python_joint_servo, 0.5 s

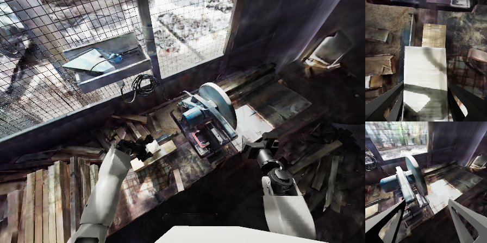R joints 30 -4 -3 127 -5 -27 1, 452 -247 360, 94 1 -35, 0 -100 -1, 89. L joints -4 20 -2 -82 -31 23 62, 497 277 96, 26 -41 -87, -82 -57 2, 73. Torso joints -65. Base. Camera 159 57 949, 54 1 -84, 0 -100 -1
right.servo_j([0.522, -0.064, -0.054, 2.211, -0.082, -0.474, 0.010])
right.gripper.move(0.089)
left.servo_j([-0.062, 0.345, -0.041, -1.427, -0.545, 0.399, 1.076])
left.gripper.move(0.073)
torso.move(-0.065)
base.move(0.000, 0.000, 0.000)

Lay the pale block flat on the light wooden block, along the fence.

left.servo_j([-0.072, 0.349, -0.078, -1.409, -0.554, 0.327, 1.071])
left.gripper.move(0.032)
